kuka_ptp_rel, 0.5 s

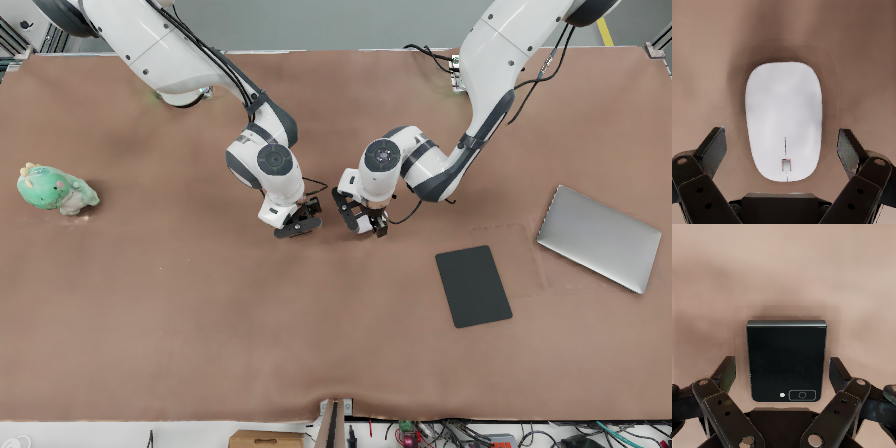R joints 23 38 18 -104 -19 141 36, 491 -105 24, -1 0 -100, 30 -95 0, 84. L joints -23 38 -20 -105 19 141 12, 486 108 30, 0 0 -100, -91 -42 0, 85. Camera 826 27 938, -33 -2 -94, 0 100 -2

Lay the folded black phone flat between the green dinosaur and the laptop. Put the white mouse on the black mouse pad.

R: PTP_REL {A1 0.31, A2 1.19, A3 -0.53, A4 -0.02, A5 -0.47, A6 1.22, A7 0.28}
L: PTP_REL {A1 -0.41, A2 1.14, A3 0.59, A4 -0.12, A5 0.45, A6 1.28, A7 -0.35}
